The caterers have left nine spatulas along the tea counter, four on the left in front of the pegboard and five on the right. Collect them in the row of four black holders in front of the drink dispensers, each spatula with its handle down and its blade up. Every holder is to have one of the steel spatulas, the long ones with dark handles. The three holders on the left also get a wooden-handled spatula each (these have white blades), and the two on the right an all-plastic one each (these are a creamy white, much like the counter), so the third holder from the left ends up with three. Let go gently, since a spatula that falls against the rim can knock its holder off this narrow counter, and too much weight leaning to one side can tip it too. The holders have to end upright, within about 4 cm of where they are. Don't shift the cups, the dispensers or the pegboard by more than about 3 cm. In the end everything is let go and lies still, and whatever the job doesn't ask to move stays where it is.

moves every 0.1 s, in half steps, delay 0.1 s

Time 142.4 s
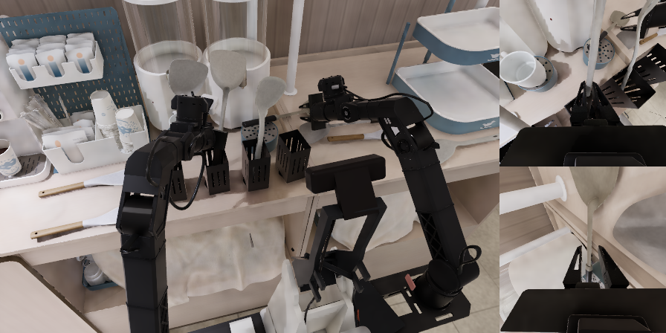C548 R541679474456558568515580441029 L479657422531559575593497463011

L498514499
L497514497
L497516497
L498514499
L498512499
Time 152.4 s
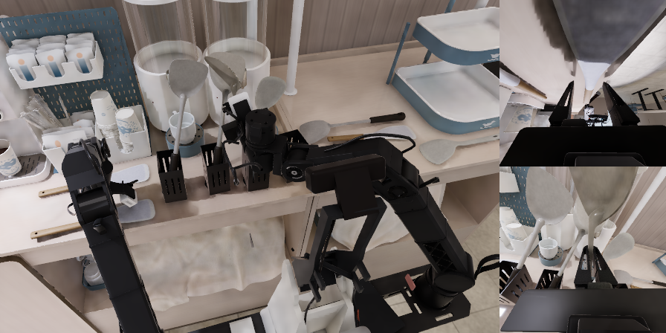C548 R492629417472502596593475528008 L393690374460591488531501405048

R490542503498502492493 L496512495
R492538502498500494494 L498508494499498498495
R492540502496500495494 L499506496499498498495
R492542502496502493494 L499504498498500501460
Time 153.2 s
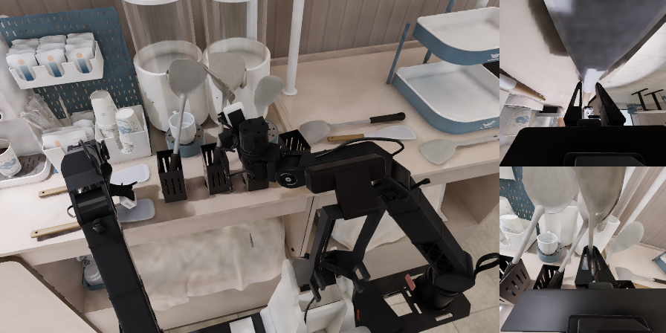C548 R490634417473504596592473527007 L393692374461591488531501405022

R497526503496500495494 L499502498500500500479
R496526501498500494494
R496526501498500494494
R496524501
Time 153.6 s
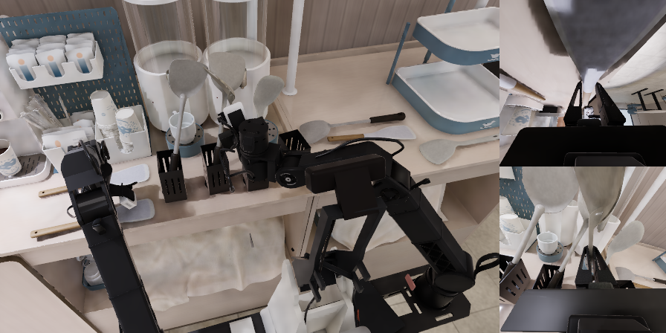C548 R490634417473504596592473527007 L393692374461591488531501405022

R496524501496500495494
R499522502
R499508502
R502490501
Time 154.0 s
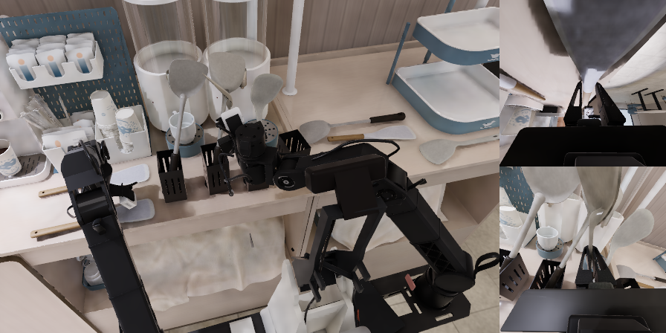C548 R489639417473506596592470527006 L393692374460591488531501405022

R502490499
R502490499
R502490499
R502492499
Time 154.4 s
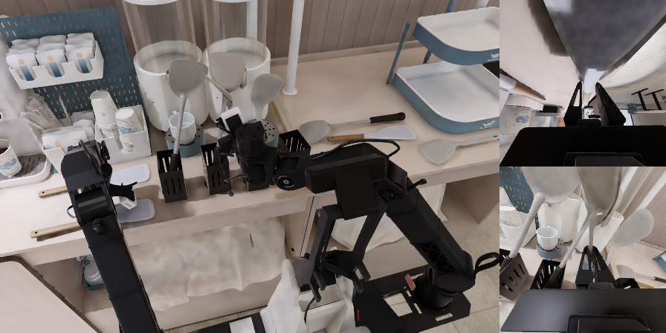C548 R489639417473506596591470527006 L393692374460591488531501405022

R500494500
R500494500
R500496500
hold
R500498500500500500514 L500478500
R500498500500500500507 L500452500498500501490
R500498500501500502515 L501424504508496498490
R500498500501500502509 L500404513520490498490
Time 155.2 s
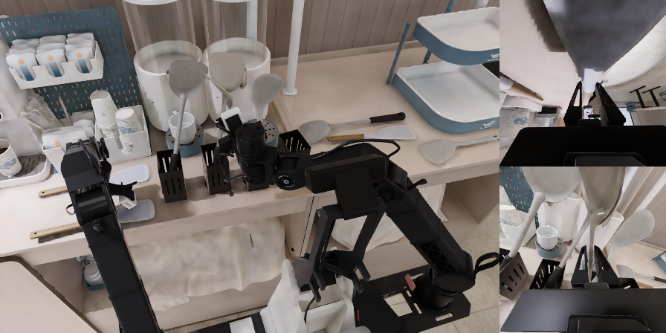C548 R489639417473507596591470527016 L394689372463592485531497405022

R506496473502500501506 L500404513534482494490
R513496448 L502412512541478490490
R539494444496494489500 L504418505542474487490
R564492457491490478500 L506422506542474487490
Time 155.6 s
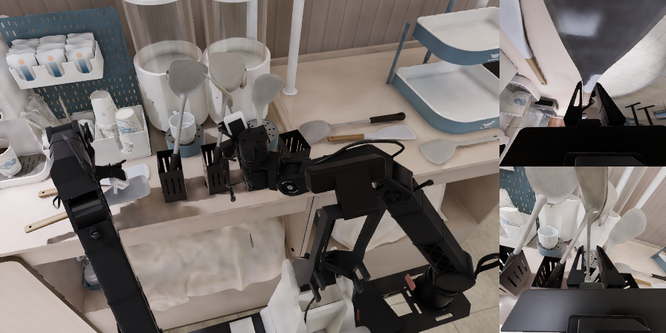C548 R492638412473506596591469527023 L395675374472596499543512411022

R597490504486490467500 L514424510544476487490
R610496538481488458500 L521426513544476487490
R619508568481492451505 L530426516544476487490
R617514575482492453505 L539428519542476485490
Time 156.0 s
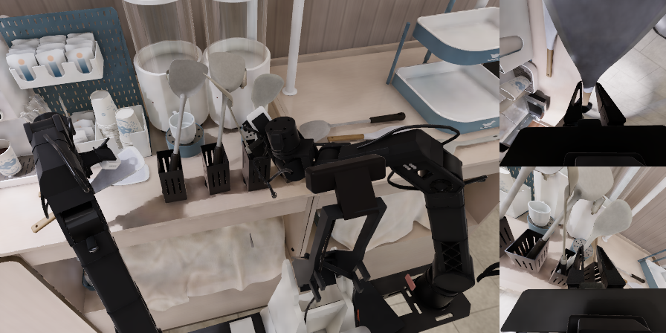C548 R509637413468524592578451540024 L399663376482596522561528426022

R614522578480490454508 L549426523541478483490
R615526582477490453506 L554424525543480483490
R616526586478492455508 L557422529543482483490
R615522588479492458505 L559422528542482481490
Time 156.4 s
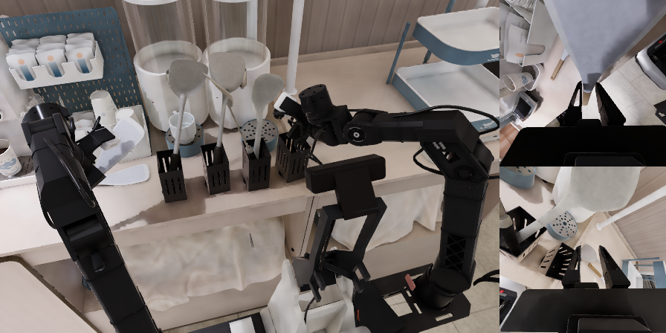C548 R530643427471548583552435555033 L408652381490589544577535447022

R614526586480490460507 L560422532542482479490
R614534586480490460505 L560422534541484477490
R614544585480490460508 L563422535540486475490
R613546583480490462506 L562422533538486474490
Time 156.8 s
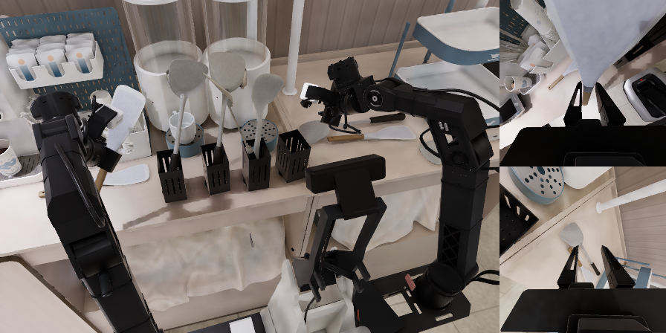C548 R552648443481566573526432569041 L420640388497576565590530468022

R614548578481488464505 L563424535538486474490
R613550576481488464500 L563424535537486472490
R612558572481488466500 L563432535537490470490
R605566570482486468500 L560436534535490471490
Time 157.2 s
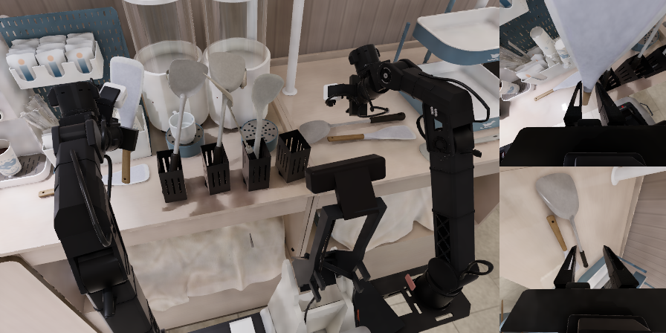C548 R574658458493579561499438579047 L431629395503559580598515486022

R589570559484490474500 L555448529530492474490
R574570551485492479500 L549456525527494477490
R542568533488494489500 L539464517523494480490
R515566523491500497500 L533470513521496485490
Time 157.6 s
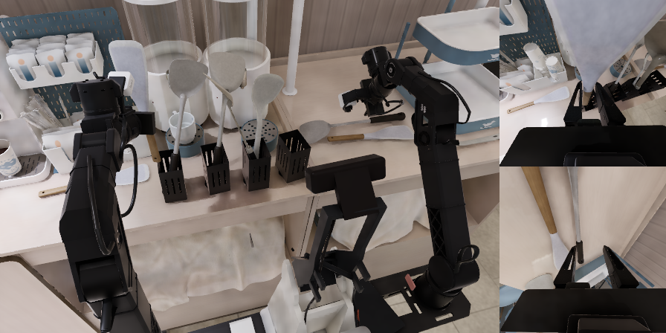C548 R589669468503585553483448584047 L440623401507545589600498493022

R501542510494500500500 L518474505512498492490
R497518505 L508478498508500498490
L503476495506500500490
L501476498507500502490
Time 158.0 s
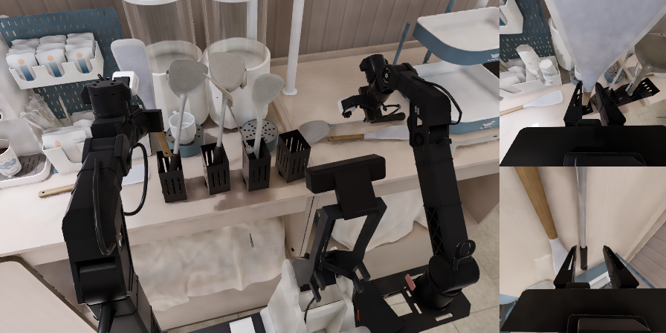C548 R592678470504587549482452586047 L444622404509540591599491494022

L501476496506500500490
L501478496506500500490
L501480498
L502488499
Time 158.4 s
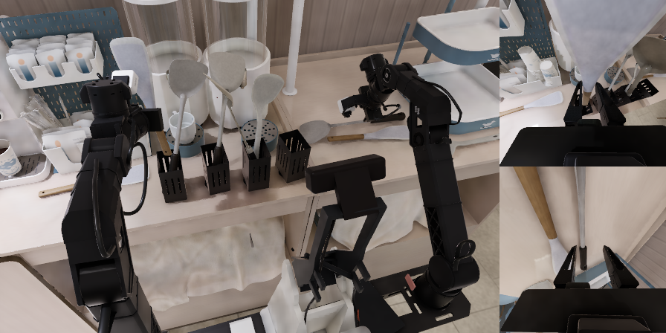C548 R591677470504587549482452586047 L445620403509538592599492494022

L500494500
hold
hold
R496510501 L501512504498500501490
R494520500498500499500 L500528506496498499490
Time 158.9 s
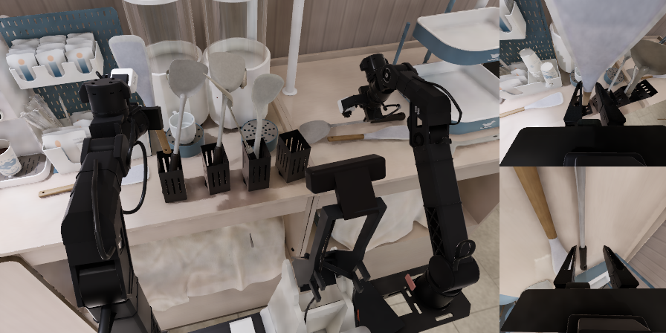C548 R591677471504587550482452586047 L445619403509537593599492494022

R493530498495500497495 L498546507493498498490
R490534501495500497495 L498558507493500496490
R490538503495500497494 L497566503491500492490
R493536504 L495572497492500488490
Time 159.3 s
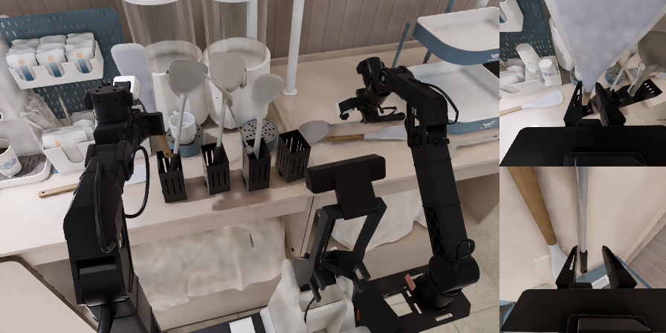C548 R590681471504587549481453586042 L444626404509538592599490495022

R497530505498500499495 L493574496492502488490
R499528504 L491578497490502486490
R501526504 L489578497490500486490
R501524504 L489574497492500486490
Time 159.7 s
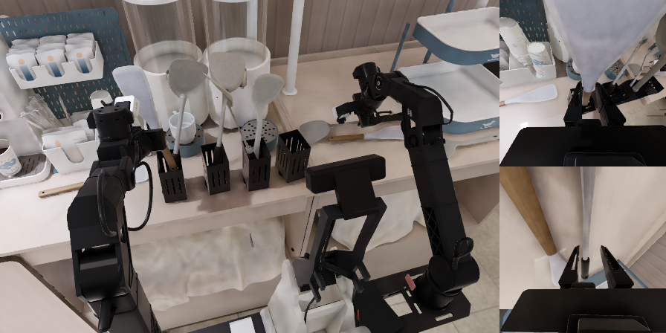C548 R589686473504588548481454586037 L443638404513541590598481494022

R501520504 L491566499492500488490
R503518503 L491560499493500490490
R502516501 L493552498493500492490
R502512501 L491548499493500492490
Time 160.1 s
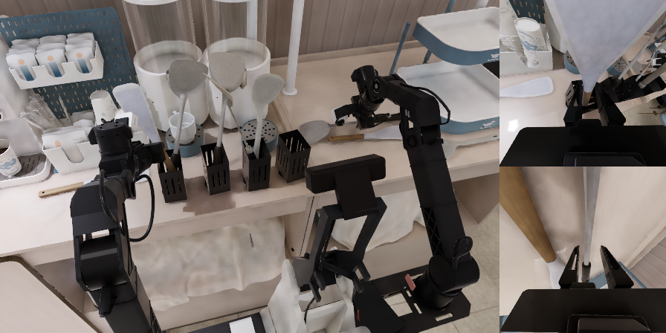C548 R589689474504588548481454586037 L442649403517543589596473495022

R502510499498502501495 L493540498494500494490
R502508499498502501495 L493536498496500493490
R504506499500502500465 L496528499496500495490
R504504499500500500467 L494526500
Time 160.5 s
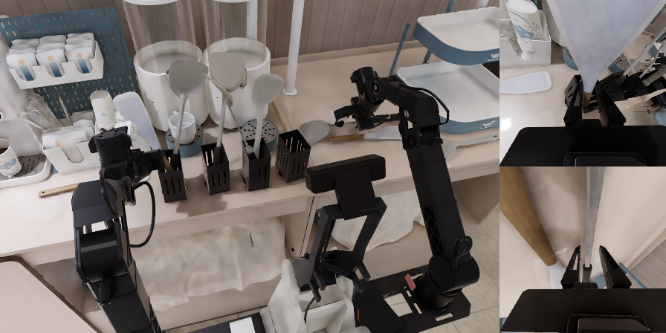C548 R589690474504588548481454587026 L441655403520544588595468495022

R503504497498500499482 L496518499
R504502499498502501490 L498516499
R504500499500502500490 L498514499
R502500499500500500490 L497514497
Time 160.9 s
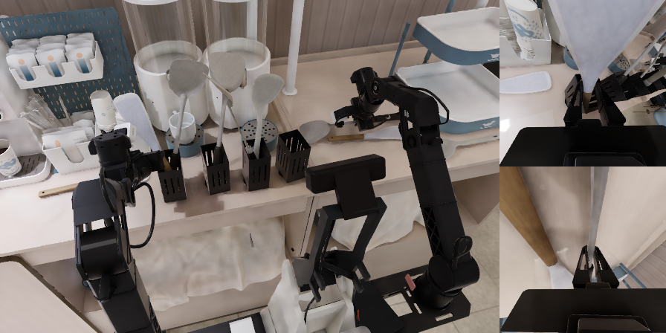C548 R589690474504588547481454587011 L441655403520543588594468494022

L498514499
L498514499
L498514499
L498512499
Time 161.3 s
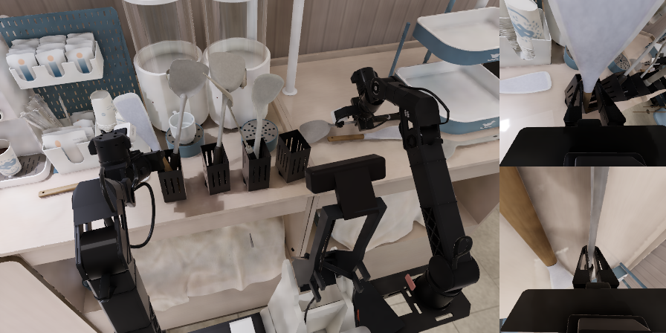C548 R589690474504588548481454587011 L441656404520543588594468494022

L499510498
L501506498
L501506498
L501506498
L501504498
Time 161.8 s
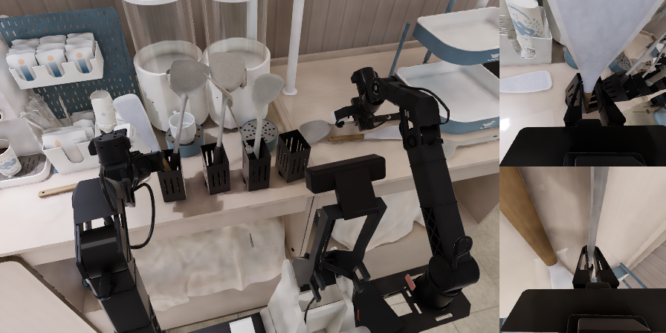C548 R589690474504588547481454587011 L441656403520544588594468495022

hold
hold
R500488500 L501502498499500498514
R500476500 L500502500499500498507
R497446505509502501490 L500500500499500498515
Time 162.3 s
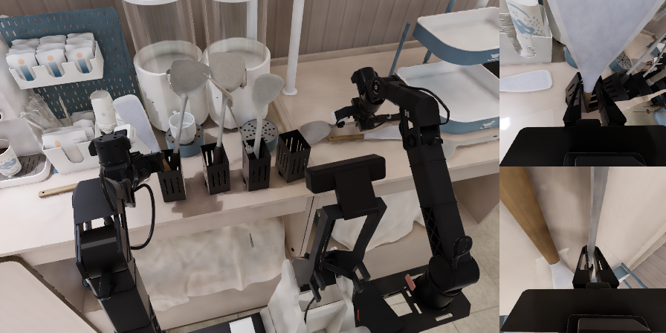C548 R590690472505589545481456588011 L441658403520545587594467495027

R497418509516502504490 L499486504504502501509
R479396494517508520490 L494472479504500501506
R463390482514512533490 L490462453
R453396468510514539490 L470466444500504513500
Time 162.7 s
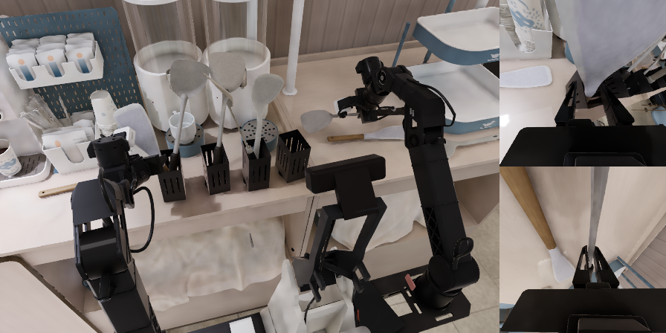C548 R588678471500587549489451587011 L440657400520546586594466496038

R448406466506514540490 L453480449493508525500
R445412463503514539490 L435500472486510536500
R447416464502514539490 L428508489484514543500
R445416463502514541490 L421514503482516543500
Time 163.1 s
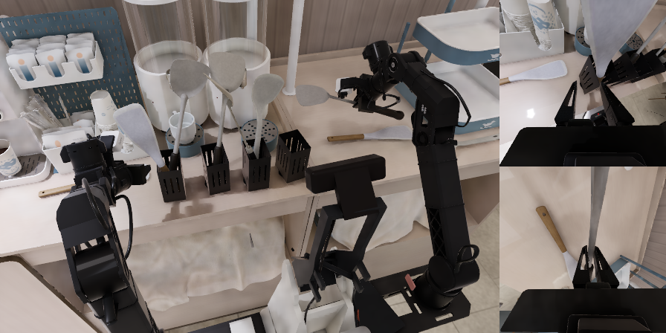C548 R579662464482585550514452587011 L431656391516556581599487489038

R445416464502514541490 L419524508480518544500
R443416463502514541490 L420522512480518544500
R443420463500514540490 L422520513479518542500
R440420462500512540490 L426516516479522542500
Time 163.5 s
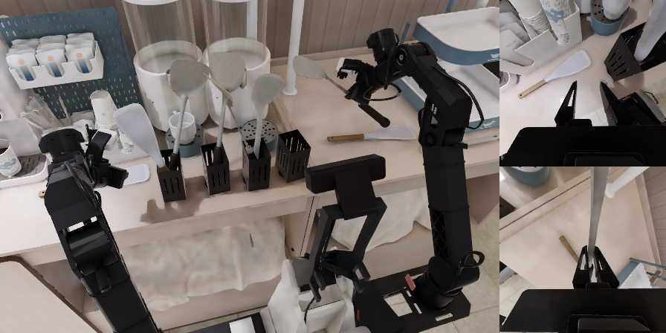C548 R570650457466579551535460585011 L417660392507570571596513477038

R441420464498512540490 L428516518479522542500
R441420464498512540490 L431514519479522540505
R440420466498512540490 L435512520477524541505
R438422467496512541490 L440510522477524541500
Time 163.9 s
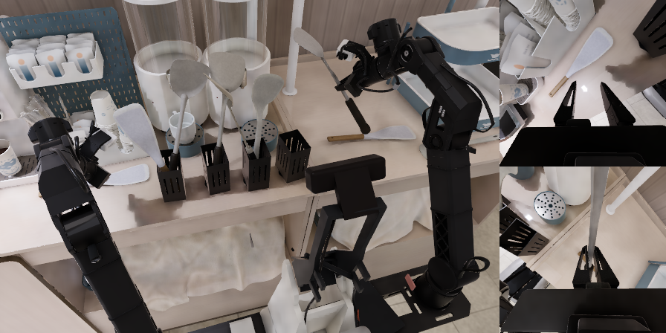C548 R558636449449569552555480581011 L402665394493582557580538454041

R438424467494510542490 L445510525477524541500
R436426469494510542490 L452510529476526539500
R436426469494510542490 L459510531476526537500
R435436472493508540490 L466510533476526537500
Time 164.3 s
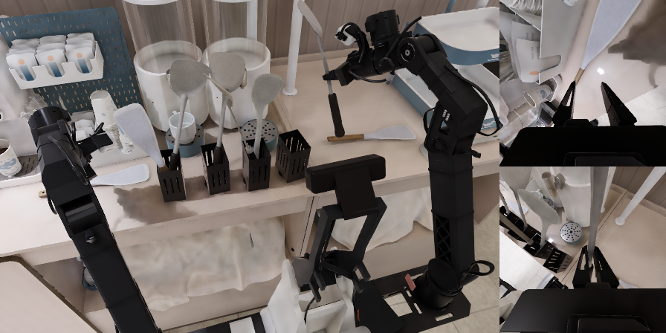C548 R546624443437557552566505575011 L391667398477587543557548433042

R436446474493508538490 L473510533474526537500
R440462481493508531490 L483516534474524533500
R445472483492506528490 L490524535477522526500
R454480487492504523490 L493542525485514511500
